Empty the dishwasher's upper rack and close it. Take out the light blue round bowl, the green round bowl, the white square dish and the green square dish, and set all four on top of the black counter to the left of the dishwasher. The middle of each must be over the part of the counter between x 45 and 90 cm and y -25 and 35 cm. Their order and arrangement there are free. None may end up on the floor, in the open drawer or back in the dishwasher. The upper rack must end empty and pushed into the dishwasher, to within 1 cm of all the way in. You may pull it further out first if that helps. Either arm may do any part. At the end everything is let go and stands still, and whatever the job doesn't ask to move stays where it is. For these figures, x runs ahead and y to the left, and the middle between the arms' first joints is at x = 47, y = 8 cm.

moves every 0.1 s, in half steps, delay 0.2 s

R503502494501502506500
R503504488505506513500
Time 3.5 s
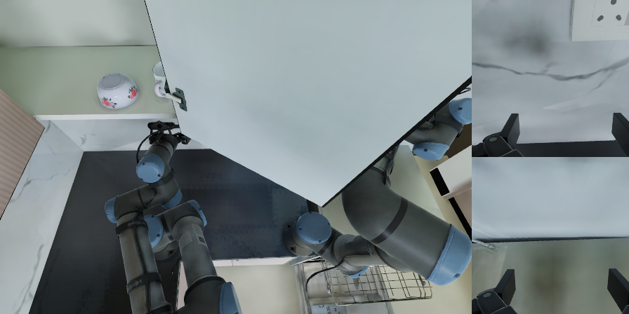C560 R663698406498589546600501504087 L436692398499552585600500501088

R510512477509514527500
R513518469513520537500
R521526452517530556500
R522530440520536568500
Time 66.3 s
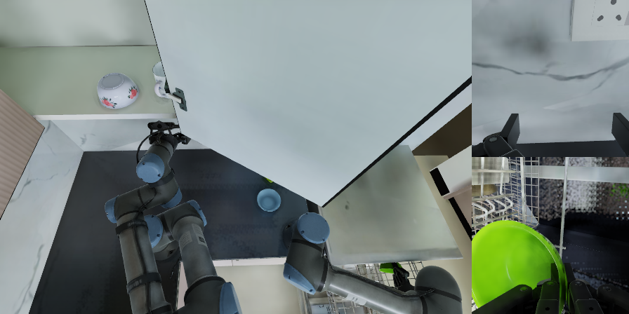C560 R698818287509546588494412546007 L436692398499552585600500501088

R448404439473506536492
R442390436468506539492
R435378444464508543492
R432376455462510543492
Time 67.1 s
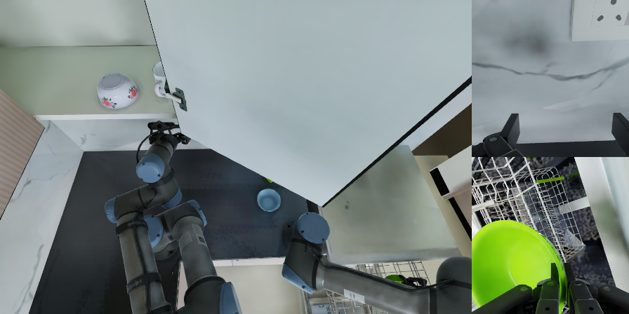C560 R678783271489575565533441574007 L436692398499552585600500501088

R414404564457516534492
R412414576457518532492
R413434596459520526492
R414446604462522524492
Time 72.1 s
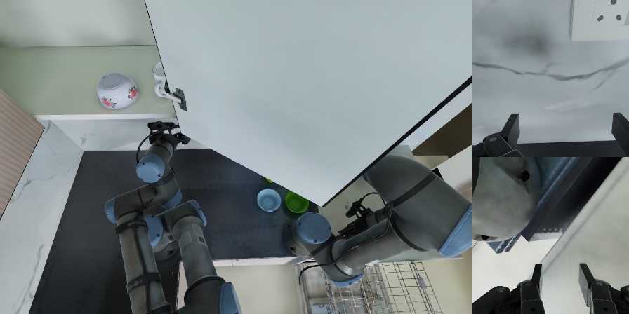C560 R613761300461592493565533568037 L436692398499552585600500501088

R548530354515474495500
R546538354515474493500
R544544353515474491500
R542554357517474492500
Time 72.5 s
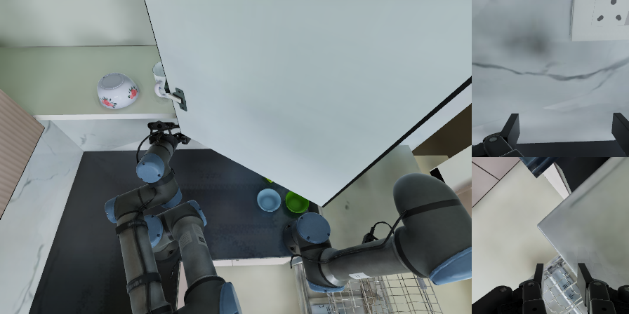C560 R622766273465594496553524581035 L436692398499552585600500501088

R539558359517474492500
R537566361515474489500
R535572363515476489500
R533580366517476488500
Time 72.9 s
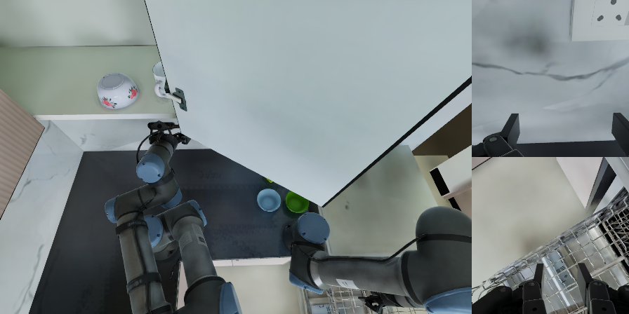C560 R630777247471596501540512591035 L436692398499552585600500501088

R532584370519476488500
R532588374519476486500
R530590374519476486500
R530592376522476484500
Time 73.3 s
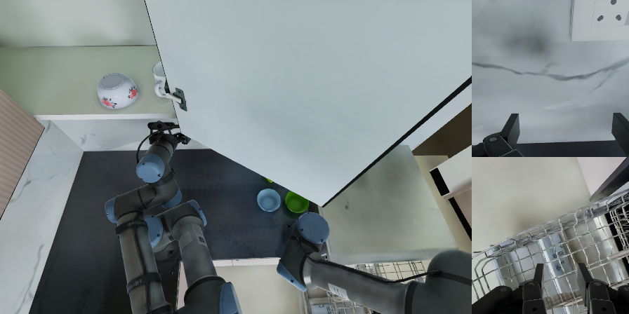C560 R636792223478597508525498597035 L436692398499552585600500501088

R528592376522476482500
R530594378522478480500
R528594378522478480500
R526586392520480482500
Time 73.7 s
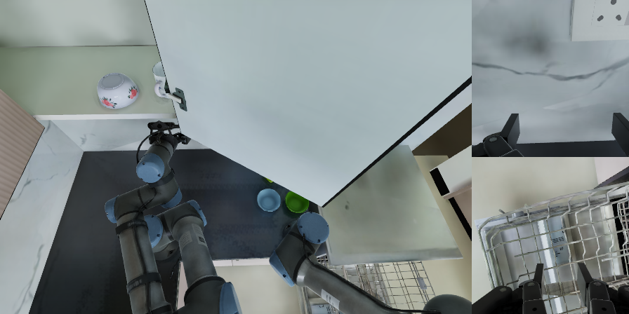C560 R641809200487598518509483598035 L436692398499552585600500501088

R521576406518480484500
R514554435511486487500
R509538453509490491500
R504516480504496496500
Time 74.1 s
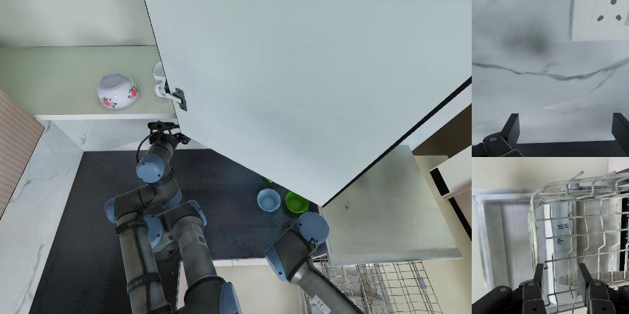C560 R646822184494596527496473596035 L436692398499552585600500501088

R503508492
hold
hold
hold
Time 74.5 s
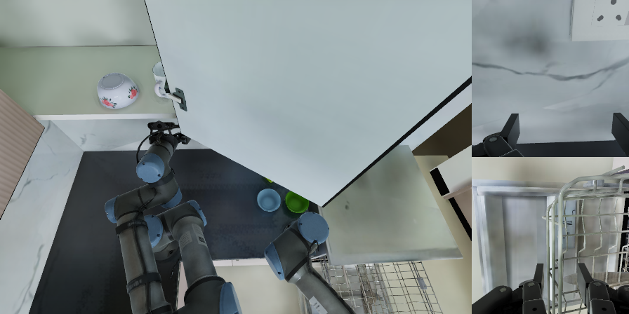C560 R646825180496595530493470595035 L436692398499552585600500501088

hold
R500506502
R500512504
R499524508
R499534512
R499538514
R499538512
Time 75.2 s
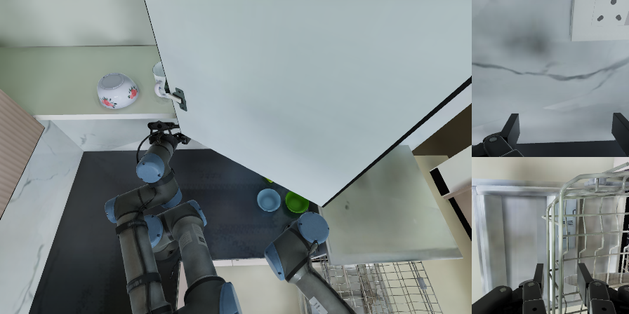C560 R647829181496596529493470595035 L436692398499552585600500501088

R497528508
R497520506
R500508502500500500465
R500504502500500500465
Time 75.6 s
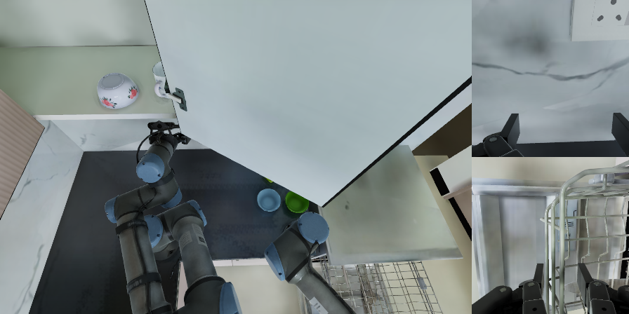C560 R646834182496595529493470595035 L436692398499552585600500501088

R500502502500500500466
R500502502500500500481
R500500500500500500493
R500500500500500500493
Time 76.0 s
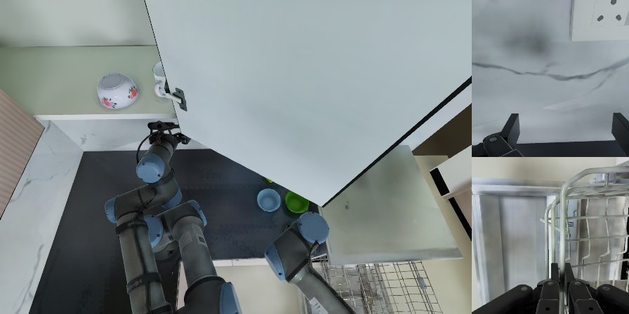C560 R646834182496595529493470595007 L436692398499552585600500501088

R500500500500500500493
R499500510502500500493
R498500522504500500493
R498498546508500501493
R496498562512500501493
R495496590518500502493
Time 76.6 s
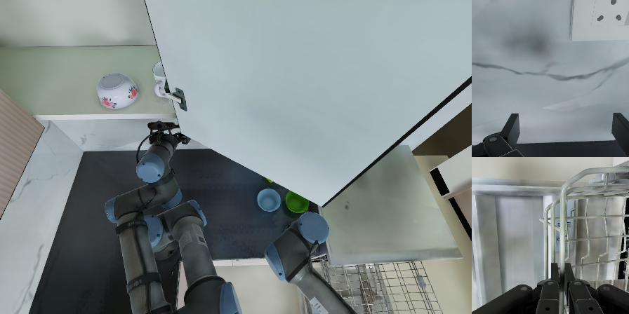C560 R646834185496595531493469595007 L436692398499552585600500501088

R494496604520502502493
R493494618522502502493
R493494620522500500492
R492494622524500500492
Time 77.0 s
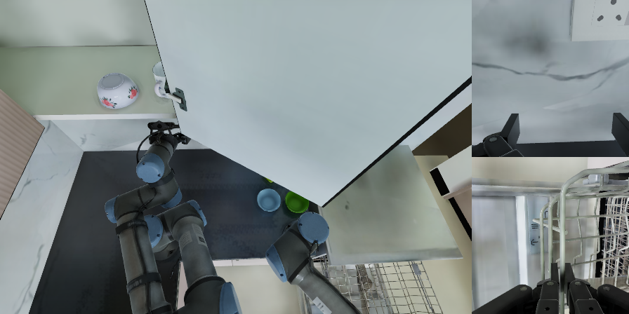C560 R645834202495591541494458591007 L436692398499552585600500501088

R492494622524500502492
R492494622524500502492
R492494624524500502492
R492494622524500502492
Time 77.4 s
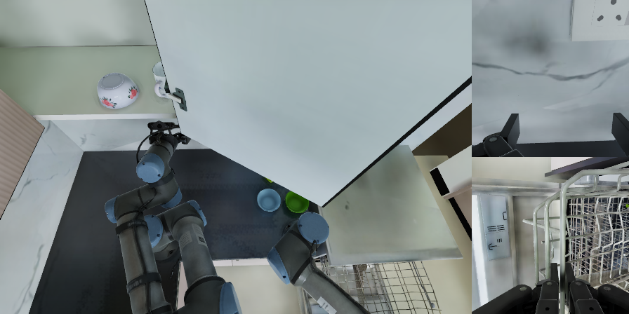C560 R643833224495584555494445583008 L436692398499552585600500501088

R492492622522500502492
R492492622522500502492
R492492624524502500492
R492492624524502502492
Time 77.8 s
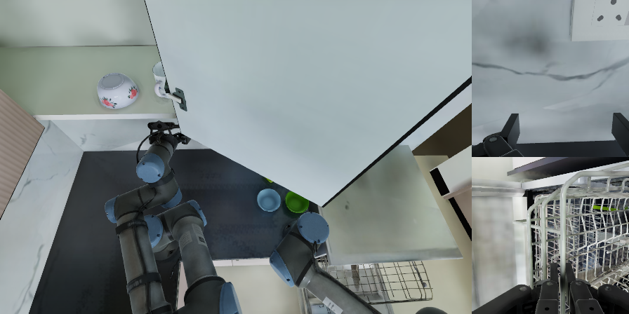C560 R642832247494575566495434575008 L436692398499552585600500501088

R494492626526500502492
R492492626524500502492
R492492624526500502492
R493494618522502502492
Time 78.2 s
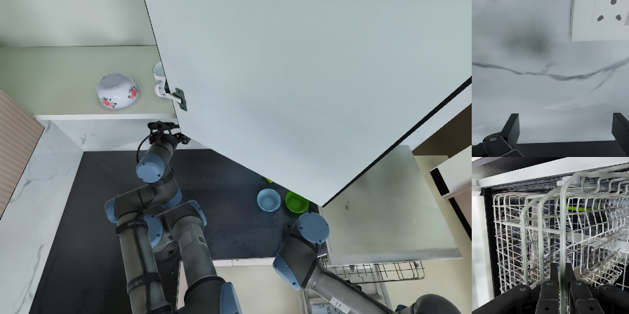C560 R641831269493564576496423564008 L436692398499552585600500501088

R493494612522500502492
R495494596516502502492
R496494584514500501492
R497496558508500501492
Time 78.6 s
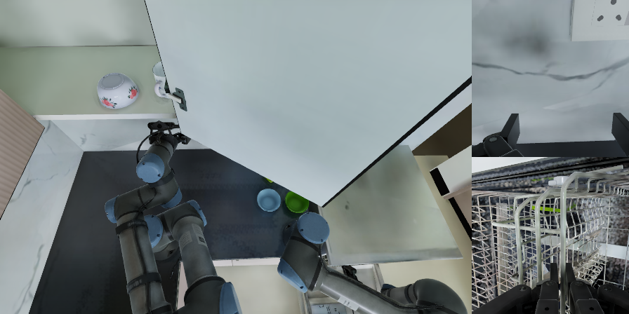C560 R639830293493552585497414552008 L436692398499552585600500501088

R498496544506500501492
R500498524
R498498516
R499498506
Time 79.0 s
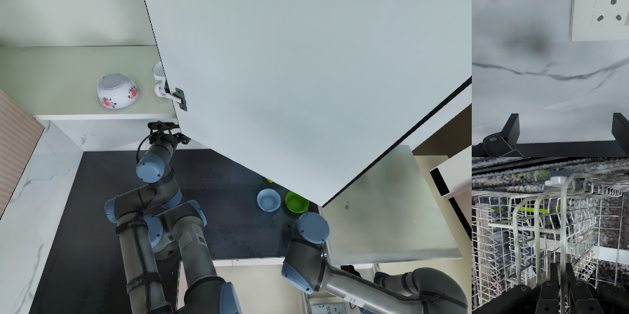C560 R639830302493548587497413548008 L436692398499552585600500501088

hold
hold
hold
R500498500500500500516
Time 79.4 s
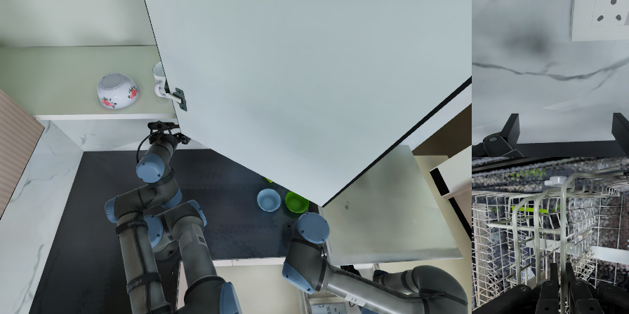C560 R638830302493548587497412548008 L436692398499552585600500501088

R500498500500500500516
R500498500500500500516
R502498498500500500507
R503496490
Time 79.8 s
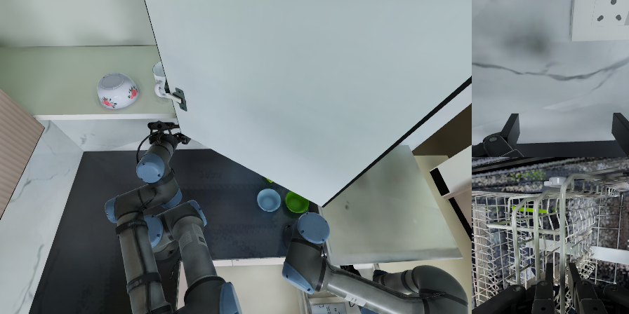C560 R638830303493548587498412548024 L436692398499552585600500501088

R502492482
R503482466
R506476456
R507472448
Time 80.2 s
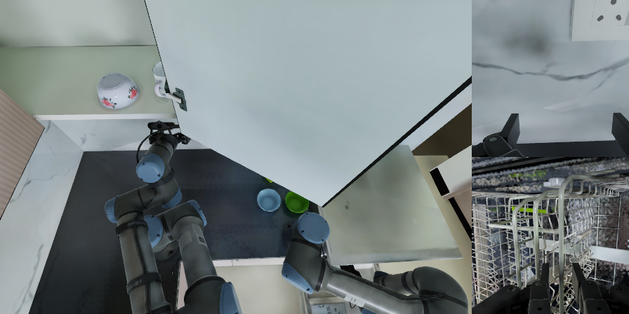C560 R638828300493548587498412548024 L436692398499552585600500501088

R507472448
R504478458
R505484470
R503492486
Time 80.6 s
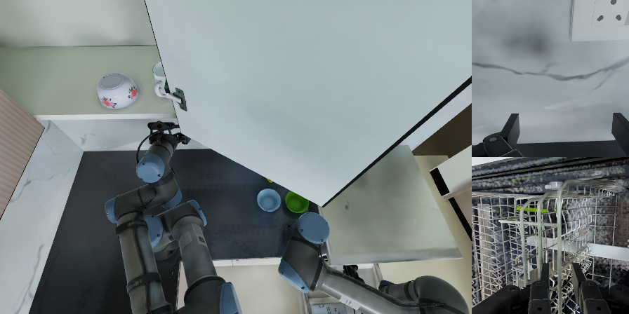C560 R639824292493548587498412548024 L436692398499552585600500501088

R503496492
hold
hold
hold
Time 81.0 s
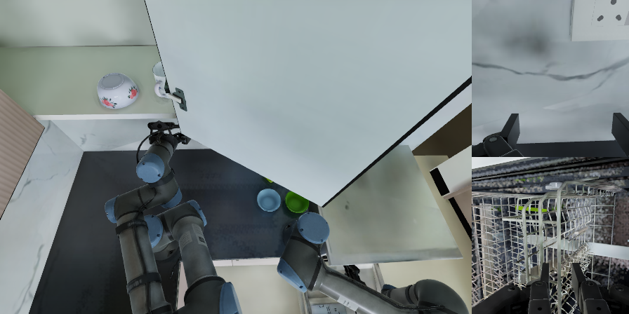C560 R639823290493548587498412548024 L436692398499552585600500501088

hold
hold
hold
hold
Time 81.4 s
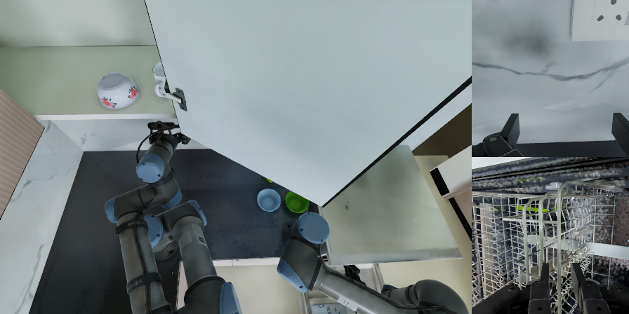C560 R639823289493548587497412548024 L436692398499552585600500501088

hold
hold
hold
hold
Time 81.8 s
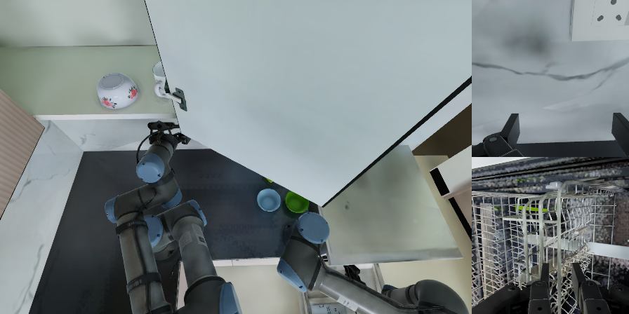C560 R640823289493548587497412548024 L436692398499552585600500501088

hold
hold
hold
hold
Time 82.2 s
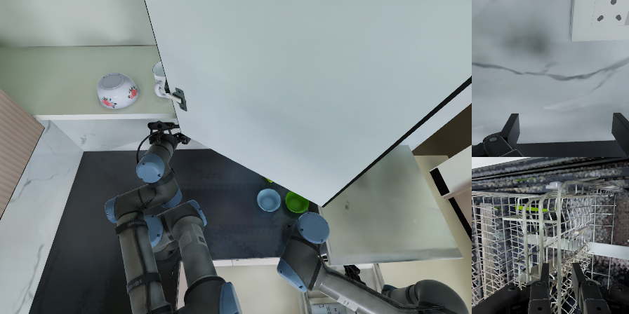C560 R640823289493548587497412548024 L436692398499552585600500501088

done
